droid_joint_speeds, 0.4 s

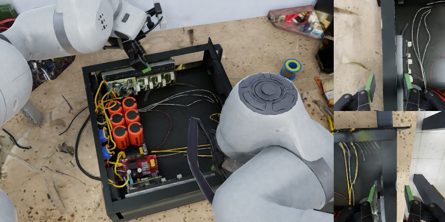R joints 8 -5 21 -151 4 145 112, 373 -126 117, -2 -1 -100, -100 -8 2, 53. L joints -6 54 -22 -67 -2 128 69, 733 -8 111, 4 -37 -93, -100 -8 -1, 54. Camera 204 30 771, 48 -9 -87, -19 -98 0

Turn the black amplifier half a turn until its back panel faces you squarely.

[0.01, -0.02, 0.00, -0.06, 0.00, 0.11, 0.04, 0.39, -0.03, 0.03, 0.04, 0.08, 0.02, -0.09, 0.00, 0.38]
